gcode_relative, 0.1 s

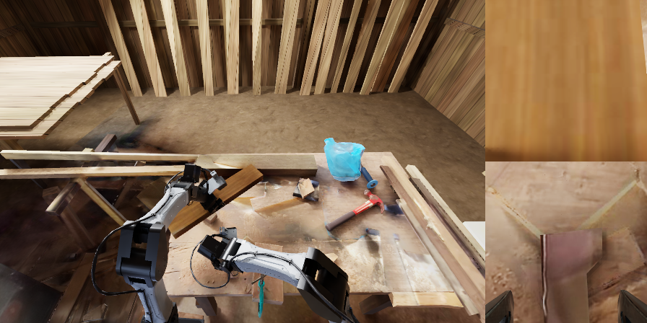R 234 101 72, 43 7 -90, 17 -99 1, 67. L 445 177 145, 44 -45 -77, -76 -65 -5, 85. Camera -81 28 899, 70 5 -71, 6 -100 -1

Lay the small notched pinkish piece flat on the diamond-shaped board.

T1 G91 G1 X-0.4 Y-0.6 Z-1.8 A-0.1 B0.1 C0.0 S66.0
T2 G91 G1 X0.0 Y0.0 Z0.0 A0.0 B0.0 C0.0 S43.1
